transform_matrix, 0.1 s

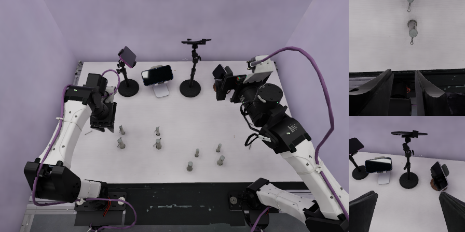R 294 -172 400, 97 24 -9, 23 -97 -12, 86. L 235 267 189, 26 -3 -96, -4 -100 2, 30. Camera -183 13 960, 52 0 -85, 0 -100 0
right matrix: 0.115 0.228 0.967 0.294 -0.090 -0.967 0.239 -0.172 0.989 -0.115 -0.091 0.400; gripper: 0.086
left matrix: 0.964 -0.042 0.262 0.235 -0.036 -0.999 -0.029 0.267 0.263 0.019 -0.965 0.189; gripper: 0.030

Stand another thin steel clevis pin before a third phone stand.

right matrix: 0.210 0.296 0.932 0.296 0.022 -0.954 0.298 -0.152 0.977 -0.042 -0.207 0.375; gripper: 0.087
left matrix: 0.938 0.066 0.341 0.237 0.063 -0.998 0.018 0.295 0.341 0.005 -0.940 0.216
